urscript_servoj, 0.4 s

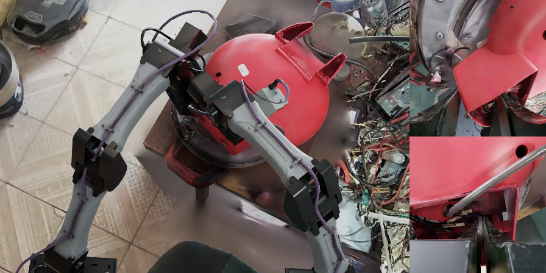R joints 42 121 114 -83 29 99, 342 -74 139, 31 -36 -88, -83 -56 -7, 2. L joints -29 135 137 -78 9 -63, 397 18 147, 12 -26 -96, 52 -81 28, 47. Camera -120 -18 1306, 35 2 -94, 6 -100 0
servoj([0.7318, 2.1166, 1.9914, -1.4477, 0.5005, 1.7196]) # right
rq_move(248) # right
servoj([-0.5124, 2.3580, 2.3880, -1.3666, 0.1639, -1.1042]) # left
rq_move(117) # left

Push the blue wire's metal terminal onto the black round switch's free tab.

servoj([0.7492, 2.1162, 1.9943, -1.4505, 0.4733, 1.7280]) # right
rq_move(255) # right
servoj([-0.5080, 2.3446, 2.4080, -1.3587, 0.1428, -1.1500]) # left
rq_move(152) # left
